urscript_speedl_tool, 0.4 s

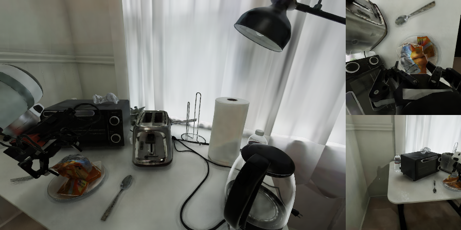R -341 323 397, 30 89 34, -39 45 -80, 84. Camera 416, 1 34 94, 100 -2 0

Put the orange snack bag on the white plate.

speedl(in_tool([0.030, -0.031, -0.138, 0.01, 0.01, -0.01]), a=5)
rq_move(0)
